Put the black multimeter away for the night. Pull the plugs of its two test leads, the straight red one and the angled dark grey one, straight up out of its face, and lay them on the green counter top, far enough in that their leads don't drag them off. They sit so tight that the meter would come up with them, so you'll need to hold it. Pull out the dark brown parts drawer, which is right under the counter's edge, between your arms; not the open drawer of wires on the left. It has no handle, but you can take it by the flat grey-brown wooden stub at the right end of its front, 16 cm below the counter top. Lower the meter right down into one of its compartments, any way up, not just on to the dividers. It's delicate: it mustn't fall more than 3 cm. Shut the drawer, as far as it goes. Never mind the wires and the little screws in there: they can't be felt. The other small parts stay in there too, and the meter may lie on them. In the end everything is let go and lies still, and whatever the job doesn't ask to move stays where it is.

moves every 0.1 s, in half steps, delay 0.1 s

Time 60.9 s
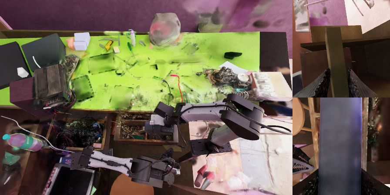C563 R517713316477597502507500600049 L532747290552531579483595474028

R500528496500498504490
R500526498
R500526496497498506490
R500526496
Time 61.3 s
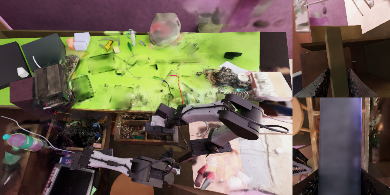C563 R518716315475597503507499600049 L532747290552531579483595474028

R499526494497498506490
R498526496495498506490
R498524496495498508490
R498526496495498508490
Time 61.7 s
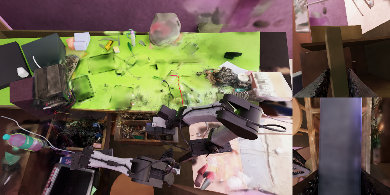C563 R519718315473596504508498600049 L532747290552531579483595474028

R498526496495496508490
R496524496495496508490
R496524496495496508490
R496524496495494510490
